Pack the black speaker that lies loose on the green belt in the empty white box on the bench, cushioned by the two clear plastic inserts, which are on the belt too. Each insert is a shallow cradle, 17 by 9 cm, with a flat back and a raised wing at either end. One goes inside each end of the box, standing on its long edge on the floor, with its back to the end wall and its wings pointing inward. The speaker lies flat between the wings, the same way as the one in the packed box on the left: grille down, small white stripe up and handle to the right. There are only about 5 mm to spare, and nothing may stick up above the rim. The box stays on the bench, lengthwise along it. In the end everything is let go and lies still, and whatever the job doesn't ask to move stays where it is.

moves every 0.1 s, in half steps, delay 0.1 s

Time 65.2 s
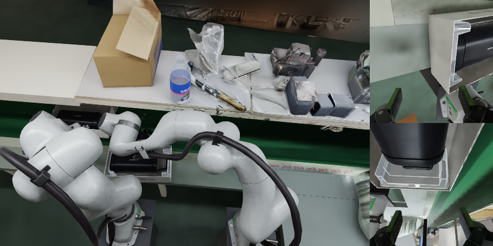C558 R473768374564577498495507600091e534676335 L385776363541590484591458498091e421642305

hold
hold
hold
hold
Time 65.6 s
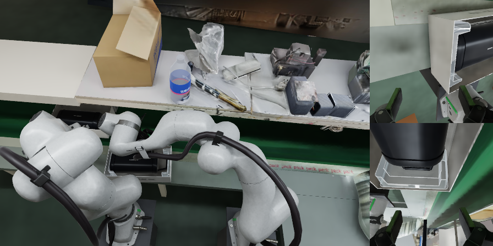C558 R473768374563577498495506600091e534676335 L385776363541590484591458498091e421642305

hold
hold
hold
hold
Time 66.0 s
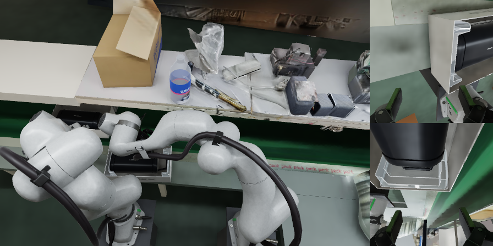C558 R473768374563577498495506600091e534676335 L385776363541590484591458498091e421642305

done
